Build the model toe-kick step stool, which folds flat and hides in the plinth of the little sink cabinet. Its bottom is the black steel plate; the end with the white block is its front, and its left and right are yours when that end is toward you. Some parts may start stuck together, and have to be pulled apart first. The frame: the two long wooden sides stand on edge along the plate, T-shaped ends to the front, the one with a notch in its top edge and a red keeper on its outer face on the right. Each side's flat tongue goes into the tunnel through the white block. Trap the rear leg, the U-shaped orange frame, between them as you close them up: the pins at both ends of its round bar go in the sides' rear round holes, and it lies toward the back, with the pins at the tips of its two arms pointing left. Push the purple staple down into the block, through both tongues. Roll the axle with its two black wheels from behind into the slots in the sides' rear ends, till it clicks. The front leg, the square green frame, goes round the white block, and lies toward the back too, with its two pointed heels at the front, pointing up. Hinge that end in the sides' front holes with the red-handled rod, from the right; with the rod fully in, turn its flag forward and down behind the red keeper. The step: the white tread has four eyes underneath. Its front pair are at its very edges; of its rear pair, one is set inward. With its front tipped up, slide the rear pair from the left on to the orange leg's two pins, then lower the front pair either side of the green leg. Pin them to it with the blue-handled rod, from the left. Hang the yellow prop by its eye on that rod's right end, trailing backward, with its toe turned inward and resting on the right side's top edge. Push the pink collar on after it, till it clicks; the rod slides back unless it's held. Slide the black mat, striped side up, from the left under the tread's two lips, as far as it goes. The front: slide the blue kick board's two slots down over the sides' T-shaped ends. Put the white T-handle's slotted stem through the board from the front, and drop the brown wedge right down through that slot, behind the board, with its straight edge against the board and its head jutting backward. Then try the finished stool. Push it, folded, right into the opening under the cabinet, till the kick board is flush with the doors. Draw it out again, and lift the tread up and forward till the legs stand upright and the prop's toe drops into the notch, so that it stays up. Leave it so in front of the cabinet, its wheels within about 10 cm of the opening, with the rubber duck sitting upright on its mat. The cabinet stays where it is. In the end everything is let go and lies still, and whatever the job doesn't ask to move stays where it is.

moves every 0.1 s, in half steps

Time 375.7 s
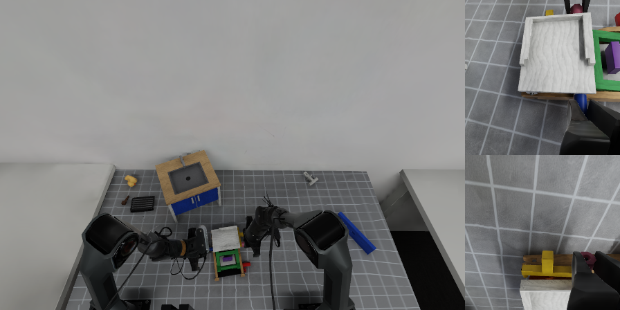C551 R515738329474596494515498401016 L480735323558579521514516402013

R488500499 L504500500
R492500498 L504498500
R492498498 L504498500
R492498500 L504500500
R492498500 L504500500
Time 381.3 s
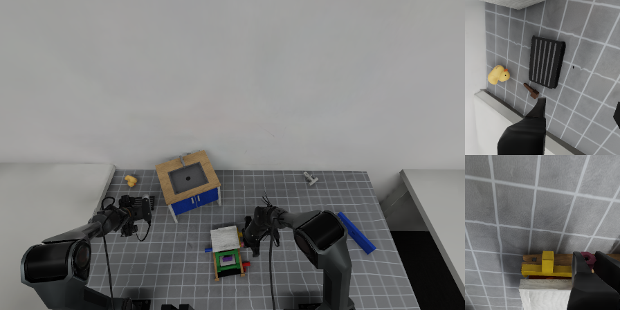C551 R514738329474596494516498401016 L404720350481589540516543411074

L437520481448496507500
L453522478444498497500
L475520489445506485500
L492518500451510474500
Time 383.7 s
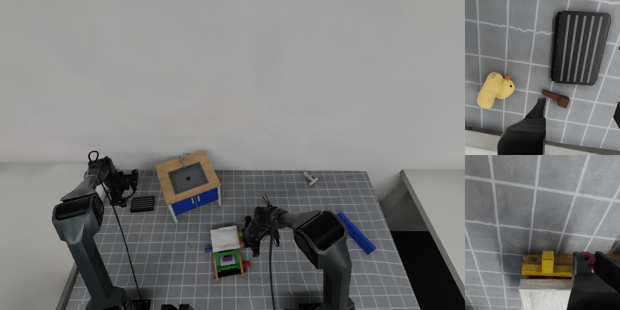C551 R514738329474596494516498401016 L390728372499600501510501401074

L503502490
L502502496
hold
hold
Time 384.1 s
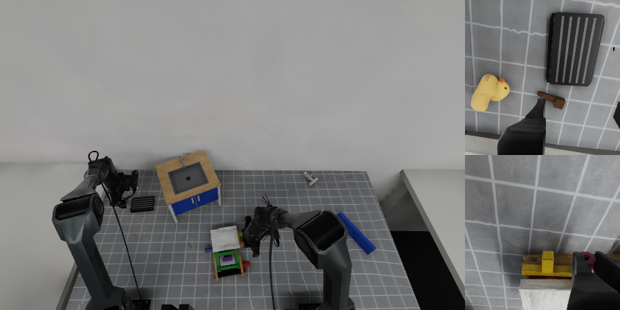C551 R514738329474596494516498401016 L390728372500600499510499400074

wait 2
L506518502
L512536503
L514548505
L514550505502498502500
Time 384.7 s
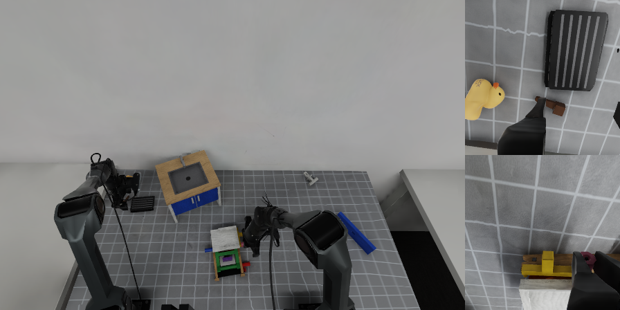C551 R514738329474596494516498401016 L391733371500600497510497401074

L516540505
L514532505
L510528503
L506526502
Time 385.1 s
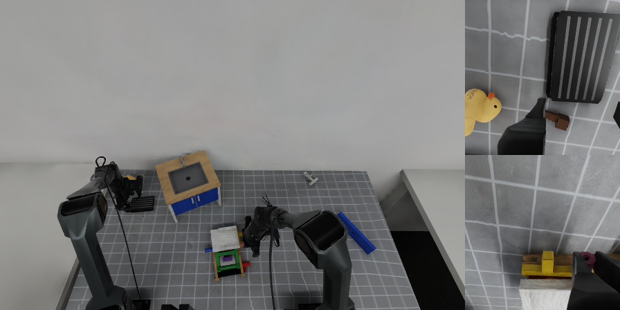C551 R514738329474596494516498401016 L392738372500600498510498401074

L506524502
L506518502
L506510502
L506506500
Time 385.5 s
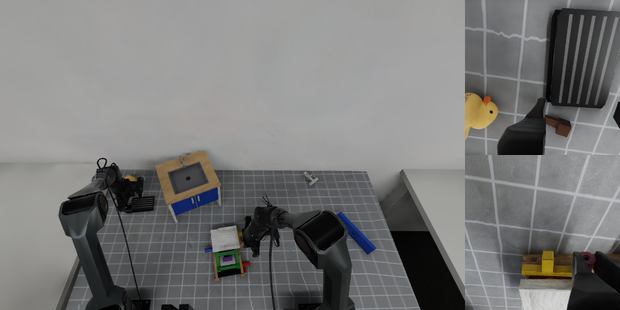C551 R514738329474596494516498401016 L392740372500600498510498401074

L506506500
L506504500
L506504500
L506510502
L502514502
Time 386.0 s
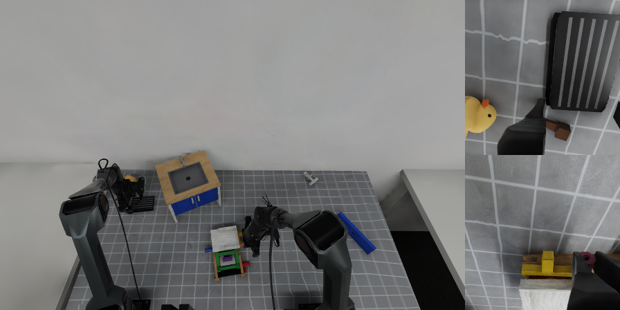C551 R514738329474596494516498401016 L393741372500600499511499401074

L500516502
L500512498
L500506498
hold
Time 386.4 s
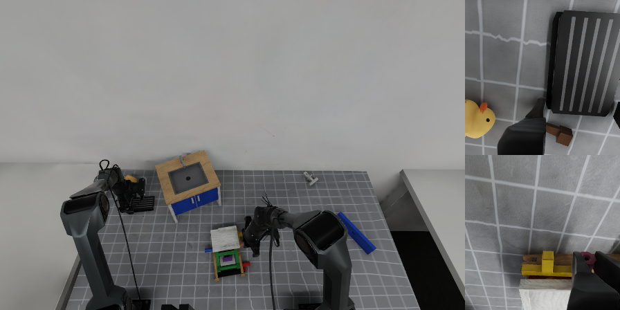C551 R514738329474596494516499401016 L393742372500600499511499401074

hold
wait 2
L500502498500500500460
L500502498500500500460
L500502498498500500460
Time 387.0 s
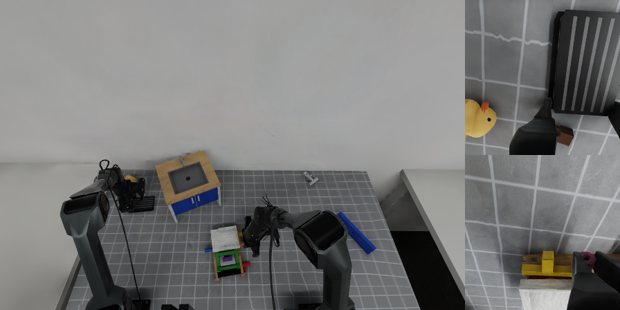C551 R514738329474596494516499401016 L393742372500600499511499401062

L500502498498500500460
L500502498498500500460
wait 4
L500488500
L500472500
L503448486
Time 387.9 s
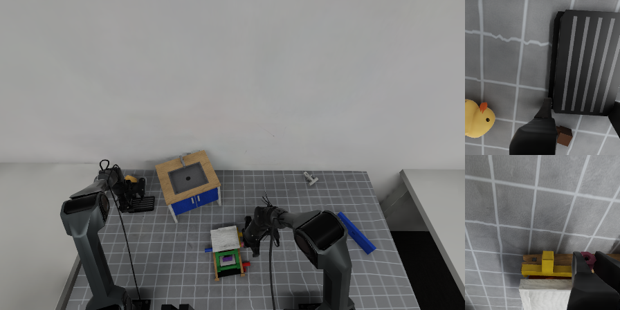C551 R514738329474596494516499401016 L393742371500600498512498401062

L507424474
L510426451
L515442433502500504490
L516460425
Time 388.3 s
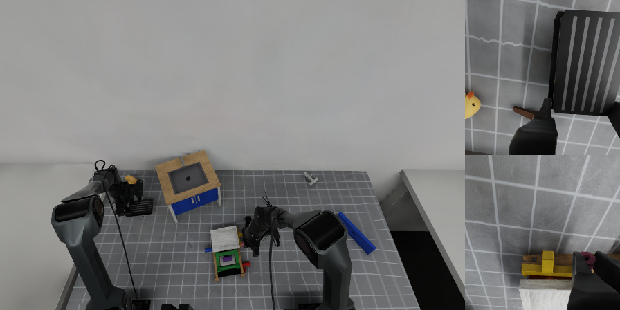C551 R514738329474596494516499401016 L395734362500600496512496401062

L516468425
L514468429506498504490
L515470433506498506490
L515470431506498506490
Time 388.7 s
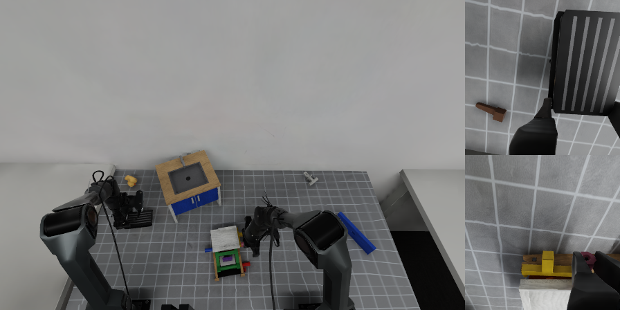C551 R514738329474596494516499401016 L399731348498600495513496401062

L514470429506500506490
L514472429506500504490
L521472431506500504490
L529472432506500504490
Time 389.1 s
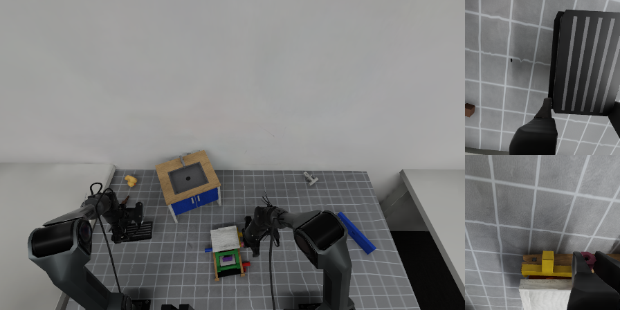C551 R514738329474596494516499401016 L402728334497600495514495401062

L531472436506500504490
L545478448506500504490
L558482457506498504490
L560486467506498502490
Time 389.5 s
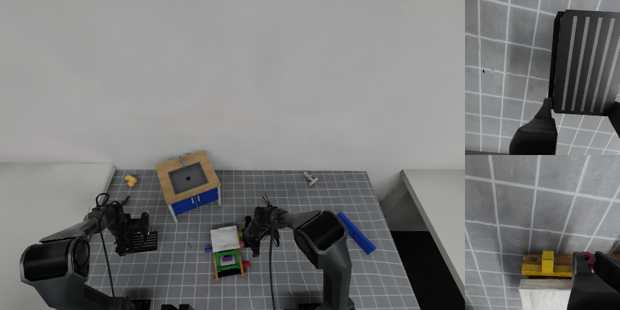C551 R514738329474596494516499401016 L411725324495600495514496401062

L567488479
L576492490
L574492496
L574494504
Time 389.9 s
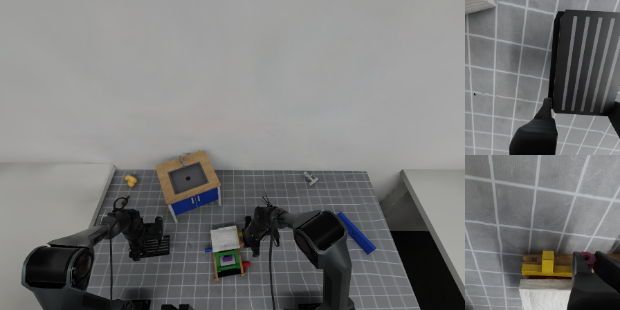C551 R514738329474596494516499401016 L423725321494600495514496401062

L579494510
L575494514
L577494518
L581496518
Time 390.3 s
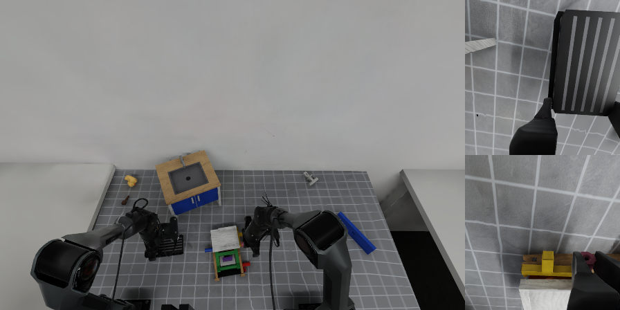C551 R514738329474596494516499401016 L436726322493600496514497401062

L577496518
L579496518
L577496518
L571496514
